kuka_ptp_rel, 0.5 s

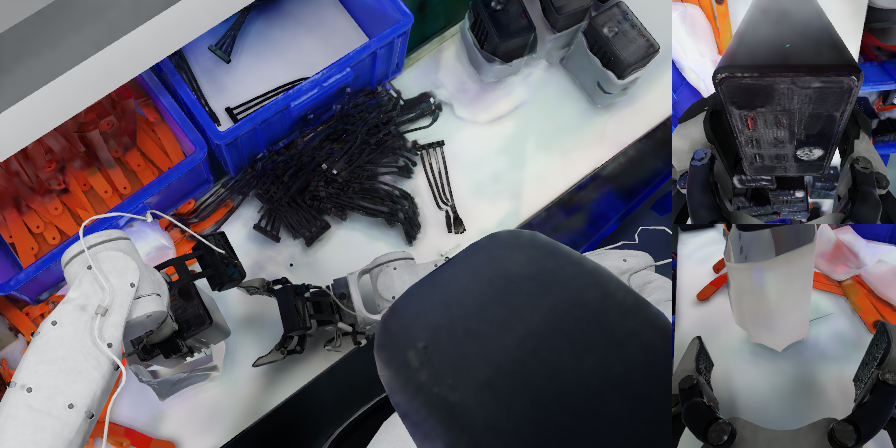R joints -65 -69 31 -76 -70 -18 -16, 374 112 74, 39 92 -8, 92 -39 -2, 115. L joints -30 -45 24 -103 0 -42 -69, 398 187 264, 0 -4 -100, -99 12 0, 76. Camera 132 112 1298, 23 -17 -96, -59 -81 0

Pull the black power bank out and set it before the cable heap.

R: PTP_REL {A1 -14.82, A2 16.23, A3 11.68, A4 -39.27, A5 6.57, A6 25.68, A7 38.73}
R: GRIP(112.3)
L: PTP_REL {A1 0.56, A2 -5.18, A3 -0.95, A4 -1.90, A5 -8.13, A6 24.13, A7 0.63}
L: GRIP(36.0)
